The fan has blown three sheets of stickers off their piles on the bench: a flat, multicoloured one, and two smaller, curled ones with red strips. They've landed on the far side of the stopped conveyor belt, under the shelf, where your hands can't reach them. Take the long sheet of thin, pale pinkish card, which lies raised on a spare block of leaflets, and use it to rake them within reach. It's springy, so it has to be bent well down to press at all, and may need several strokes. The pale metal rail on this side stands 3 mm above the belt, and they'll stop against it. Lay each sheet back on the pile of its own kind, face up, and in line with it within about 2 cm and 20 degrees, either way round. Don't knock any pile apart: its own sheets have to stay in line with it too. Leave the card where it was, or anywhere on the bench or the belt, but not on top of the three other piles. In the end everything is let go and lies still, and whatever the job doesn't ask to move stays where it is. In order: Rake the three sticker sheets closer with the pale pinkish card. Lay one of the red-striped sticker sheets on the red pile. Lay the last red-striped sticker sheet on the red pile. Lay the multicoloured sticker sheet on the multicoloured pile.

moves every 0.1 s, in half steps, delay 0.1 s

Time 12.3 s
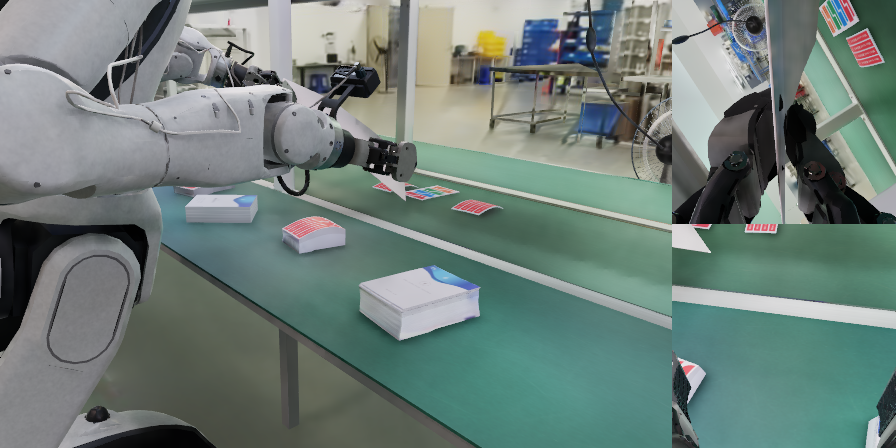C518 R520550473561526575577501436121e435522364 L481533567588545514453580538001e344515551

L570488511508502502499e572496543
L570490514510502506499
L571488513509500504499
L572486510508500502499
L570488511507502505499e573476537
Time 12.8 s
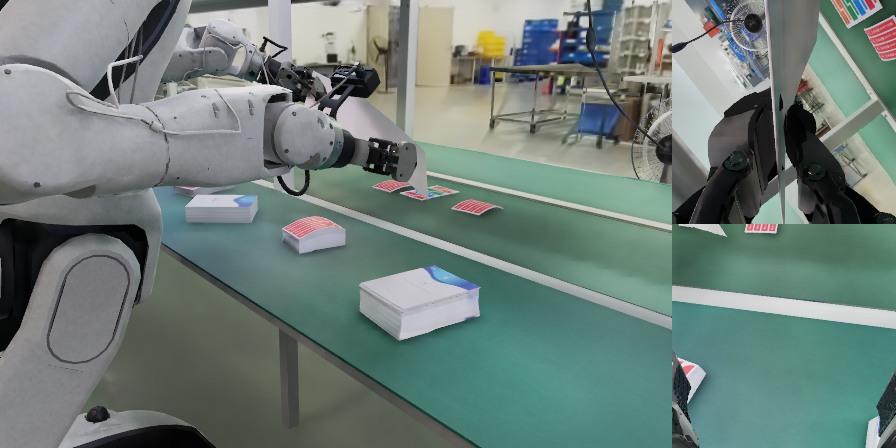C518 R520550473561526575577501436121e435522364 L498531571586548518450575544001e362516558

L570488511507502505499e572464540
L570486518512500505499
L571490513510500506499
L570490511508502507499
L570488511507502505499e573458521
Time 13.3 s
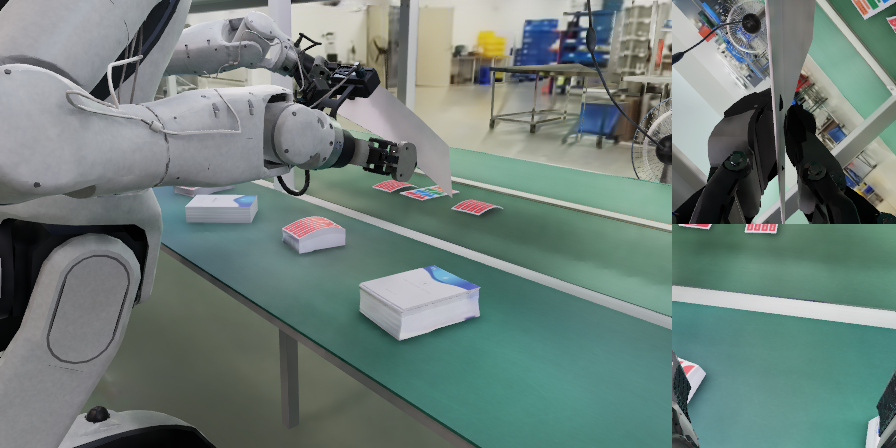C518 R520550473561526575577501436121e435522364 L515530574583551521446568549001e380511564

L570488514509500504499e571452520
L570486514512500505499
L565488510509502504499
L555490508507502505499
L543492508506500503499e548462503
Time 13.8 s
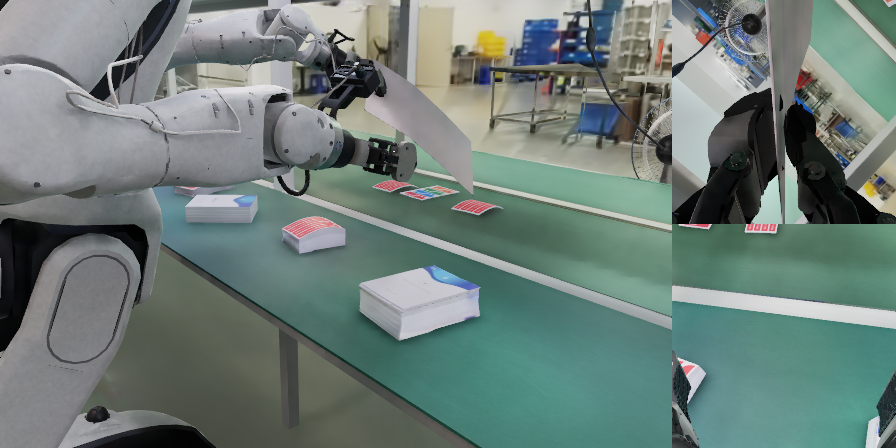C518 R520550473561526575577501436121e435522364 L531528578581554525443562554001e397503566

L526492502e527466508
L523494503505500502499
L524496503
L525494500503502501499
L521494500
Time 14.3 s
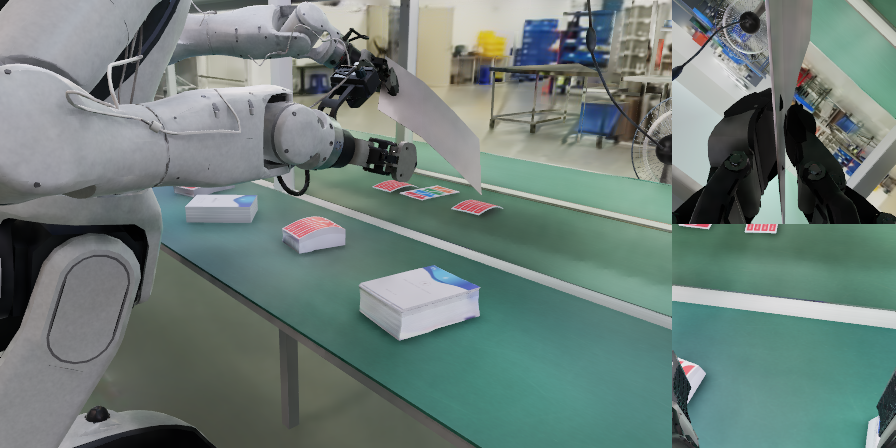C518 R520550473561526575577501436121e435522364 L538528579580554527441559556001e404498566

L519494501503500501499e519478501
L518496499e519478501
L517494502504502503499
L516496500
L511494499
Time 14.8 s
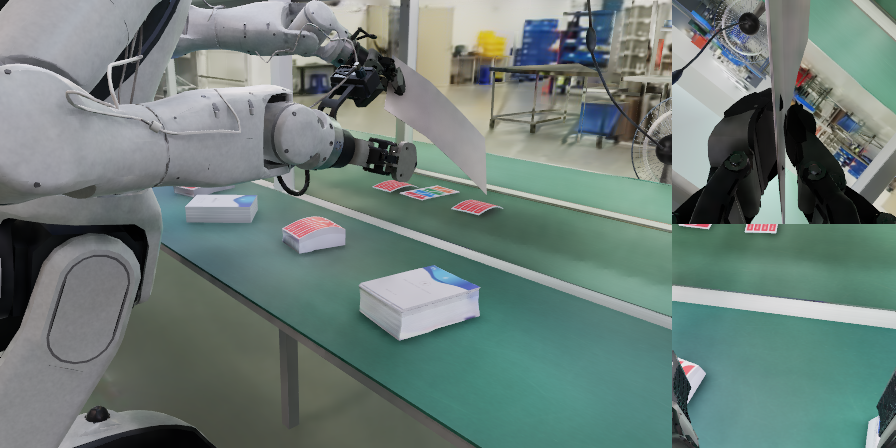C518 R520550473561526575577501436121e435522364 L541527580579555528440557557001e408494566

L507496496
L505498497
L504498495
L503496496
L503496496
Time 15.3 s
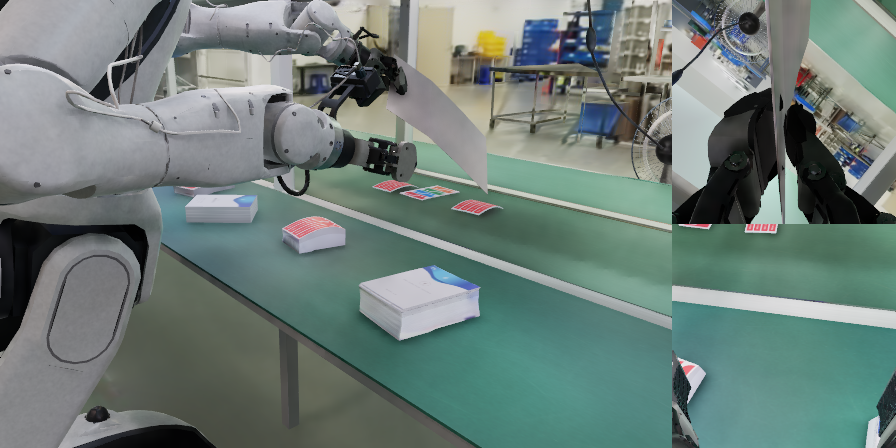C518 R520550473561526575577501436121e435522364 L542527580579555528440557557001e409494565

L503498496
L503498496
hold
hold
hold
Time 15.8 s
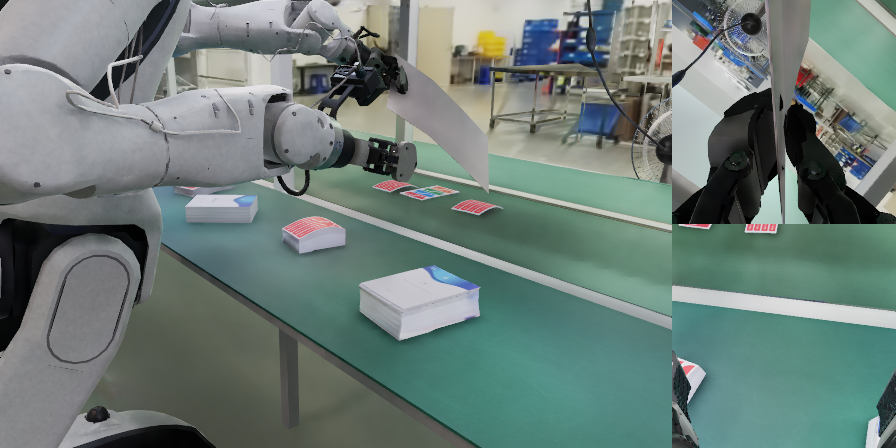C518 R520550473561526575577501436121e435522364 L543527580579555527441557557001e409494565

hold
L502526492502498499499
L506550483
L485566477498488501499
L463560484498478501499
L457558476497476502499
L455558477497476502499
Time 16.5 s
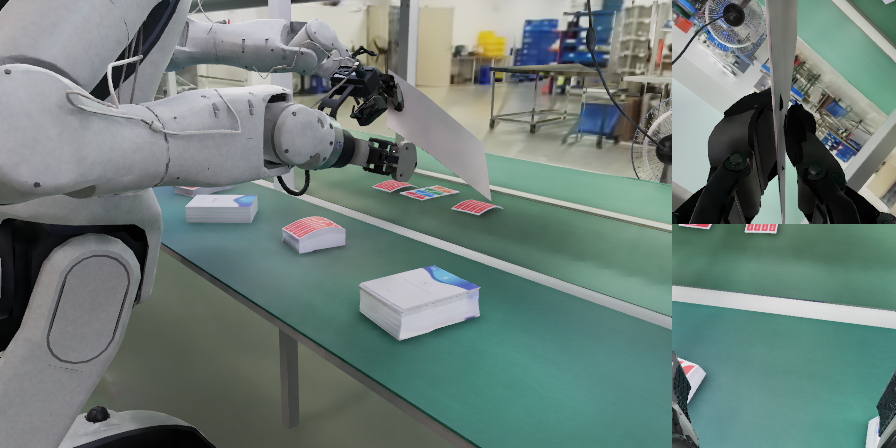C518 R520550473561526575577501436121e435522364 L539537577576554537435556551001e408502561

L461558471498476501499
L463562470498476501499
L464554465496482500499e489538472
L464546468495486503499e487528480
L462522469497494504499
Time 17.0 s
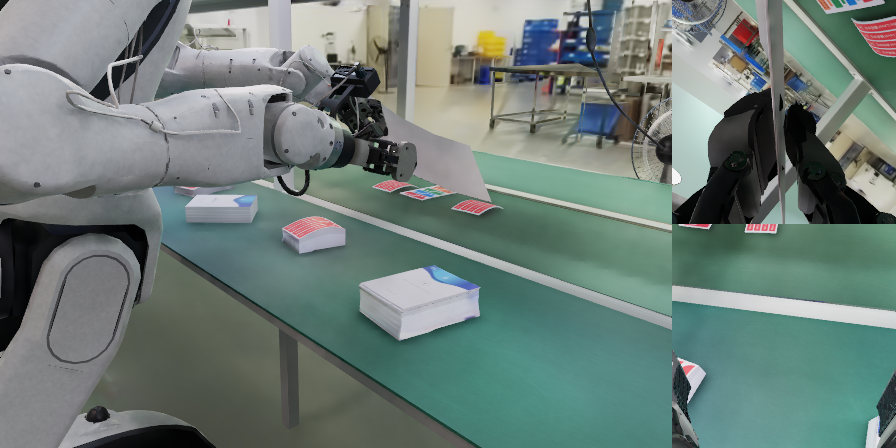C518 R520550473561526575577501436121e435522364 L530550571567554551426557536001e405514554

L460508465496500505499
L457500469
L457500471497500504499
L457502469496500505499e471500514
L457500469496500505499e473494517
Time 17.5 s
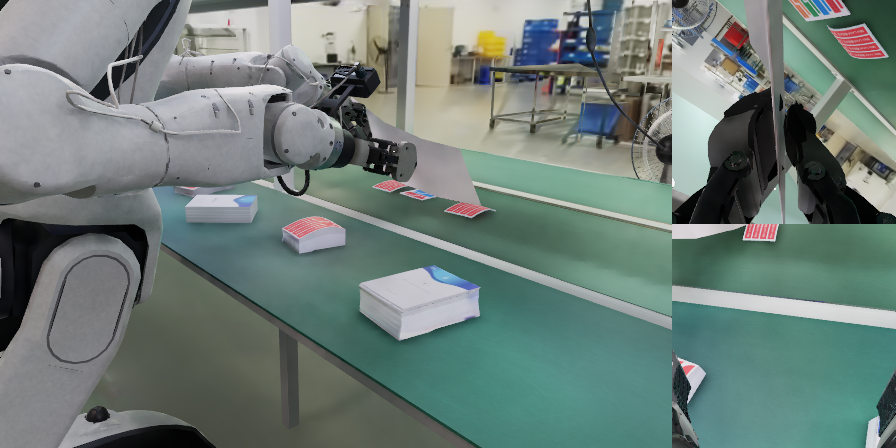C518 R520550473561526575577501436121e435522364 L520551563564557551424555534001e398518554

L458496470
L458496470497502504499
L456502470497504506499e479480528
L459496472
L460496470
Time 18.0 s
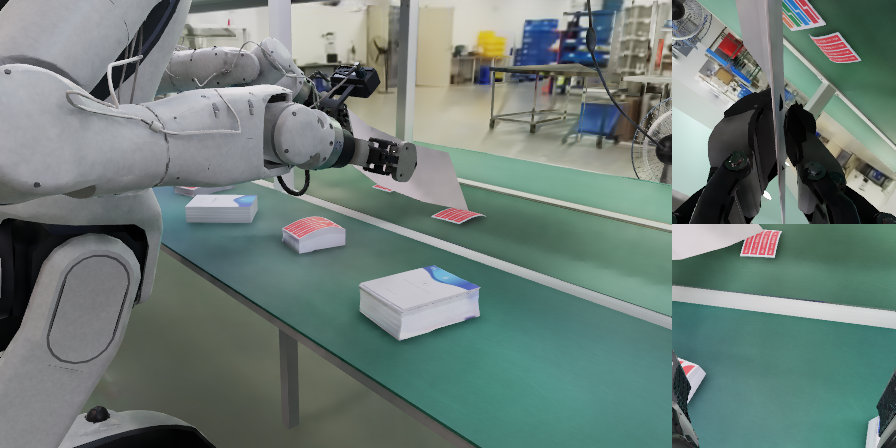C518 R520550473561526575577501436121e435522364 L510550555563561548423554534001e393516558

L459500468497502504499
L456504467498502505499e484488516
L460498470499502503499
L461498467
L457504469497502504499
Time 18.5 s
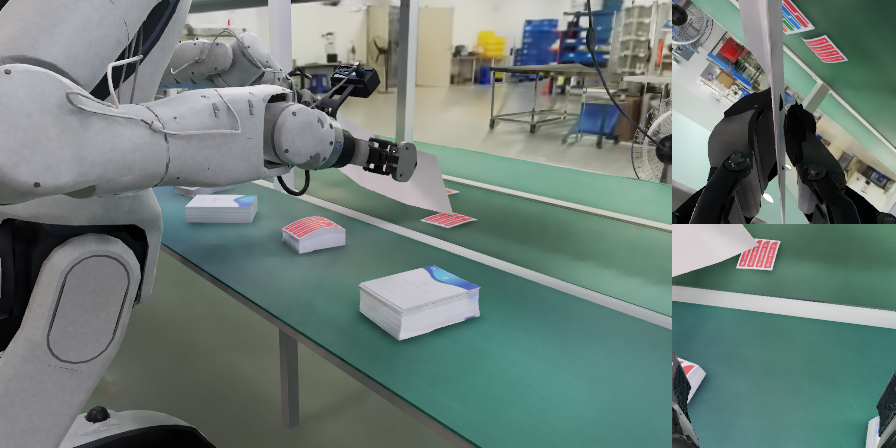C518 R520550473561526575577501436121e435522364 L501548547563562547422553534001e389514561

L456504467498502505499e486490512
L457502469e489488513
L469490474499506503499
L476486477497510504499
L512454498498520501499
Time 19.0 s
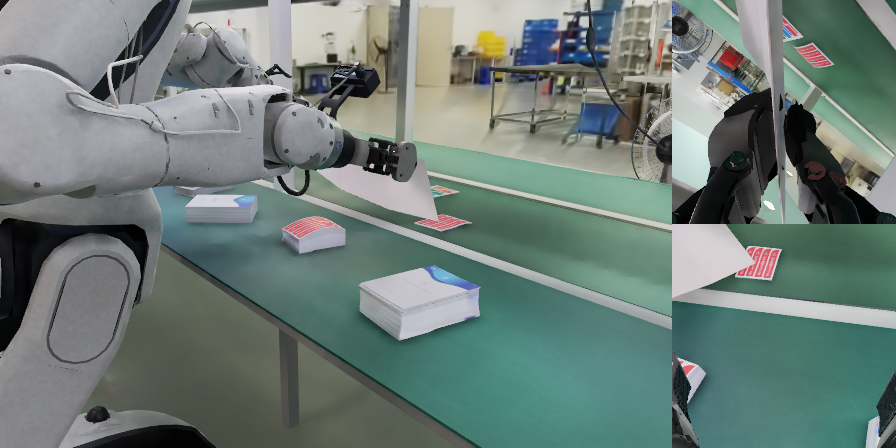C518 R520550473561526575577501436121e435522364 L492547539563564544422551536001e386511563

L544428514500530500499e518396561
L569410530505534497499e530374561
L579412527506536499499
L561404523504524500499
L541396521503514498499
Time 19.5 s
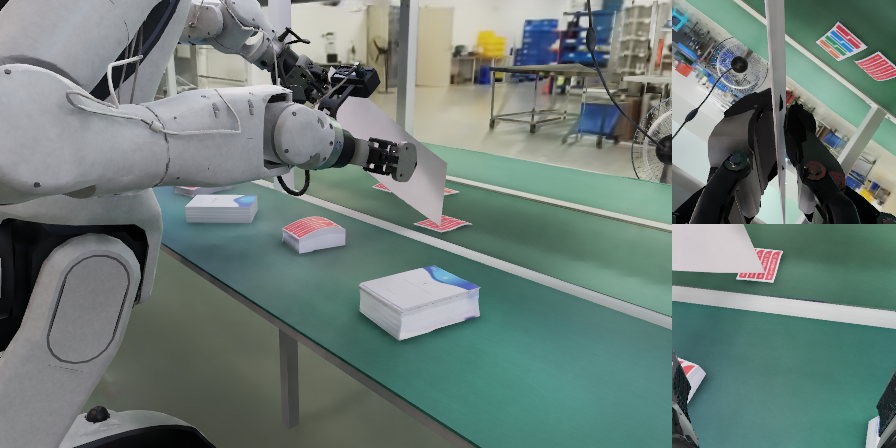C518 R520550473561526575577501436121e435522364 L504530539572566524435551556001e390490574

L520434512501506497499e509440511
L508474514e501466506
L498500508
L498502505
L498502505
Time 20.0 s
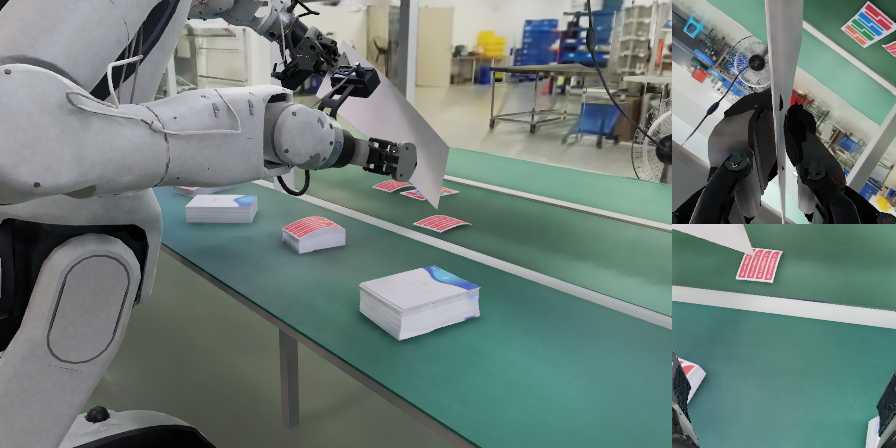C518 R520550473561526575577501436121e435522364 L508520540573565521438551560001e392480576

L499500503
L499500503
hold
hold
hold
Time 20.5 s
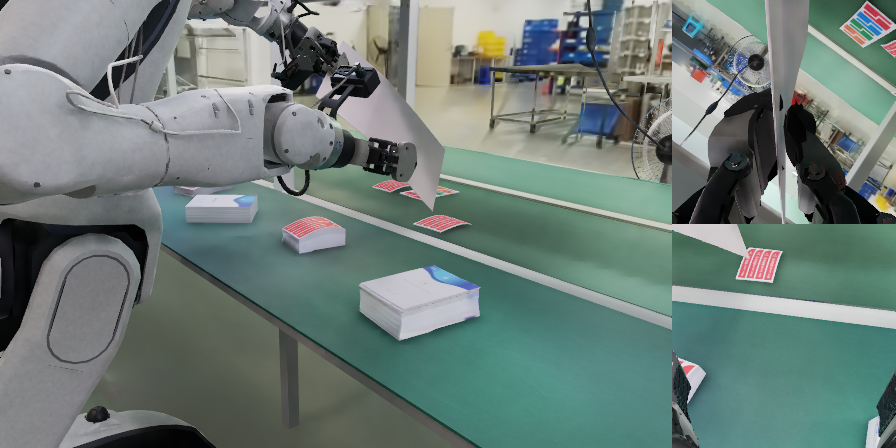C518 R520550473561526575577501436121e435522364 L508520541573565521438551559001e392480576

hold
hold
hold
L507502526502496499499
L516502553501494497499
L521502566501492497499
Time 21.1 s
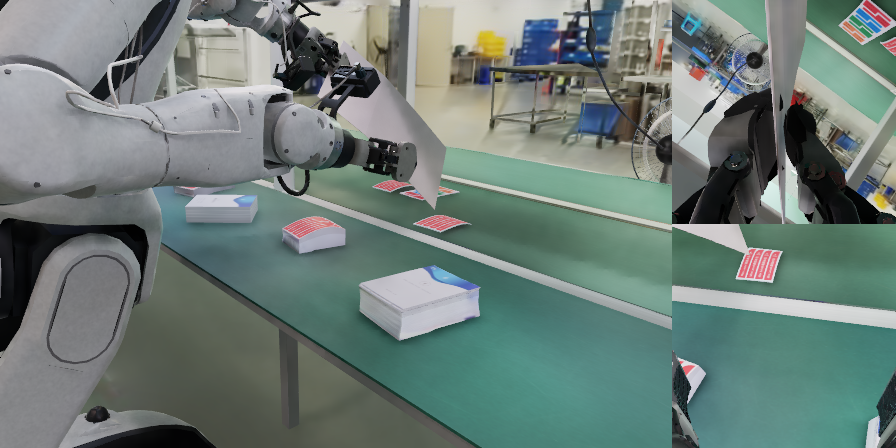C518 R520550473561526575577501436121e435522364 L509520544573564522437551559001e392479576

L519502567501492497499e498462505
L520502564501492497499e500460504
L518500570503490496499
L520502564503492496499
L519504563501492497499
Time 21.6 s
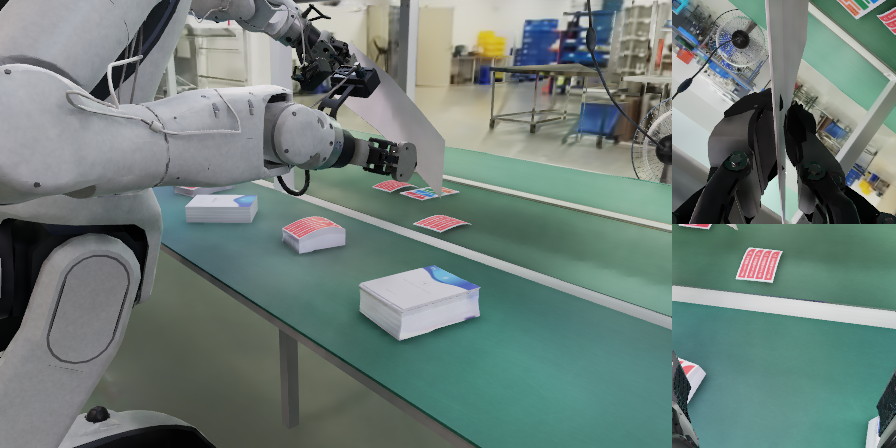C518 R520550473561526575577501436121e435522364 L514520561573562528435553554001e391473577

L520504564501492497499
L521504562501492497499e511484499
L521506562501492497499e512486498
L521506562501494497499
L521508562501492497499
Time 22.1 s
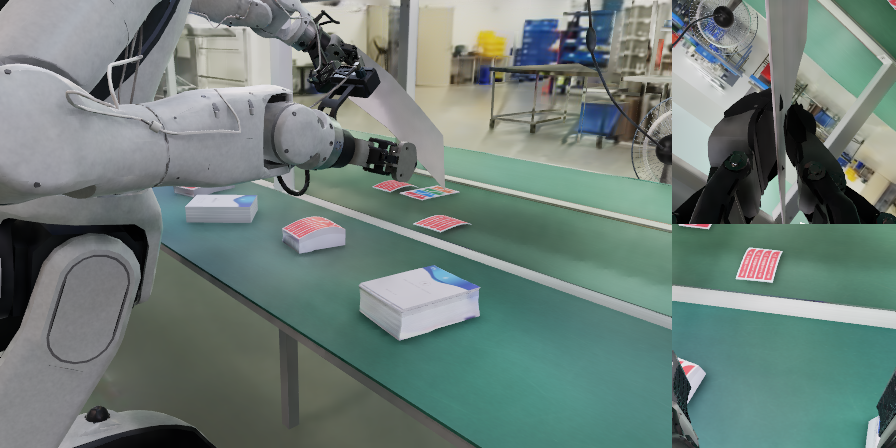C518 R520550473561526575577501436121e435522364 L519522577573560533432555549001e393472577

L521508559501492497499
L522510556501494497499
L520514560501492497499
L512510534
L511510528
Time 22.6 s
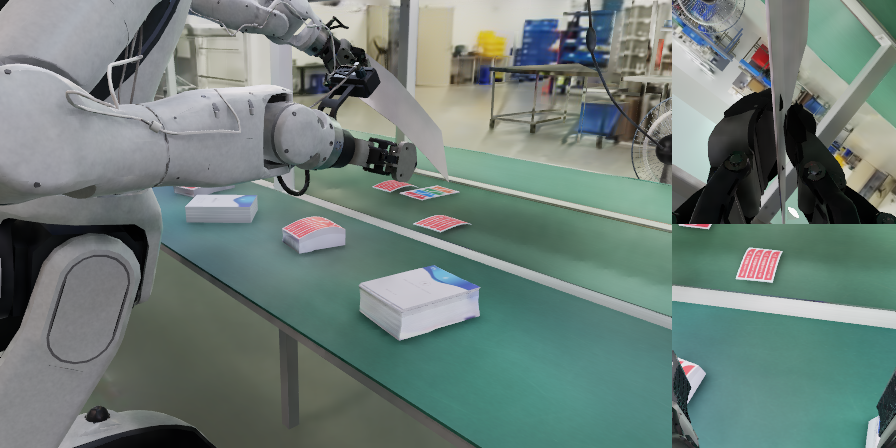C518 R520550473561526575577501436121e435522364 L524523593572558539431557544001e396473576

L515510531499498498499
L512508539501494497499
L507508517
L507506512
L510506513500500500499
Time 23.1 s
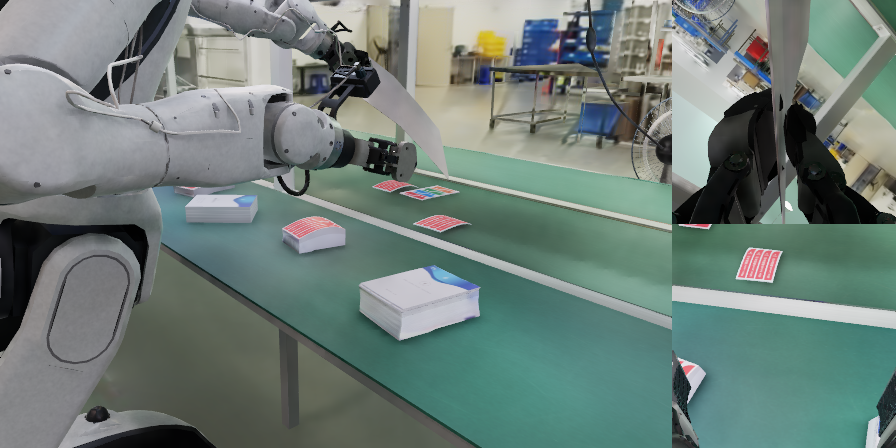C518 R520550473561526575577501436121e435522364 L526525601572557541430558542001e399474575

L507506517
L508506510500498500499
L506506510
L507506508
L508504510501500497499
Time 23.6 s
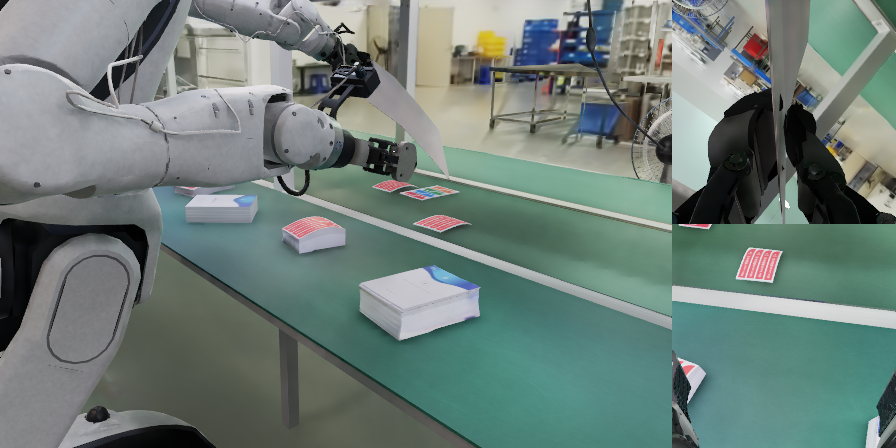C518 R520550473561526575577501436121e435522364 L527525605571557542429558541001e401474574

L507504508
L503506501
L503504496
L503504494
L503502494
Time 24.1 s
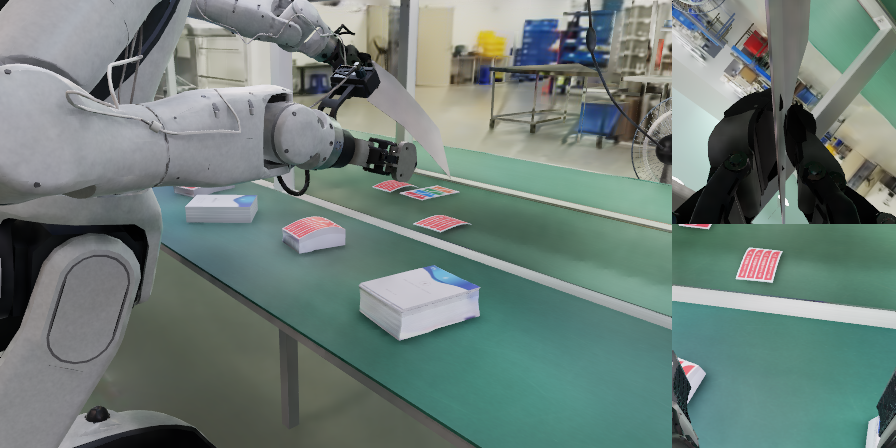C518 R520550473561526575577501436121e435522364 L528526607571556542430558541001e401474574

L503502496
L503502496
L503502496
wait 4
L496526497500498500499
L493552495498496501499
L476564486499488503499
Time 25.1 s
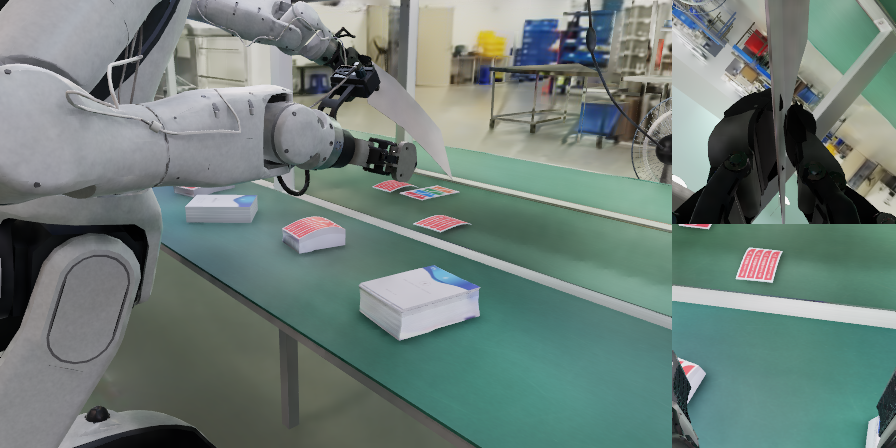C518 R520550473561526575577501436121e435522364 L528529606571556543430558541001e402476573

L463554479498480501499
L460552470498478501499
L459552472498478501499
L465556469498480501499
L469558469498478501499
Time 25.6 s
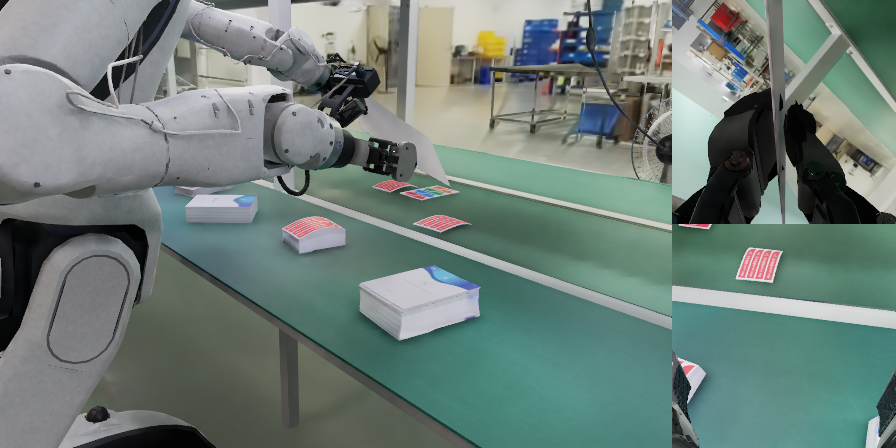C518 R520550473561526575577501436121e435522364 L519542602562556556423558527001e400485572

L472556465498480501499
L472552463497482502499
L464532465497488502499
L456514463e467526502
L449502466497500502499e455516509
